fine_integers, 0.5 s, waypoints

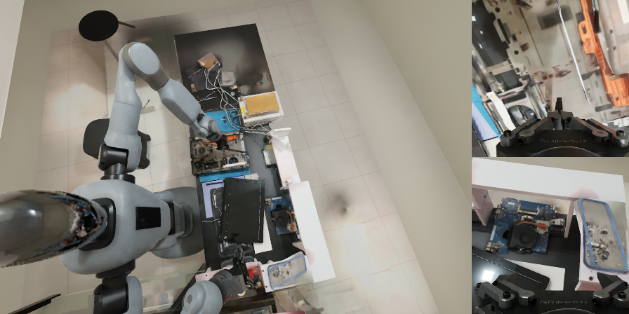R 428 -217 305, 58 9 -81, 16 -99 1, 102. L 396 342 67, 33 -10 -94, 34 94 1, 4. Camera 383 -48 1165, 4 29 -96, 99 -16 0
42842,-21661,30508,-29408,-2454,-9456,10180,39564,34244,6729,4817,27510,-644,412

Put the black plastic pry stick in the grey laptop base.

42842,-21662,30508,-29409,-2454,-9456,10180,32783,35381,6908,826,27859,-59,0
